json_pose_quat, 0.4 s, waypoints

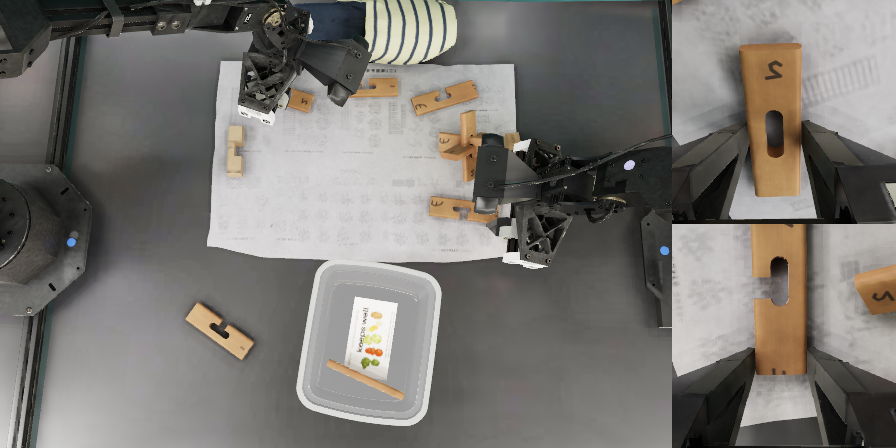R 54 -176 16, 6 37 -93, 99 -12 1, 27. L 221 121 17, -3 3 -100, -95 31 3, 27. Camera -141 14 790, 22 3 -98, 3 -100 -2
{"right": {"position": [0.054, -0.176, 0.016], "rotation": [0.123, -0.735, -0.650, -0.148], "gripper": 0.027}, "left": {"position": [0.221, 0.121, 0.017], "rotation": [0.003, 0.587, -0.809, -0.019], "gripper": 0.027}}

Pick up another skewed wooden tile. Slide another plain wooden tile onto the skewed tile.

{"right": {"position": [0.055, -0.176, 0.060], "rotation": [0.126, -0.721, -0.666, -0.144], "gripper": 0.000}, "left": {"position": [0.213, 0.114, 0.072], "rotation": [-0.067, 0.596, -0.798, 0.057], "gripper": 0.000}}
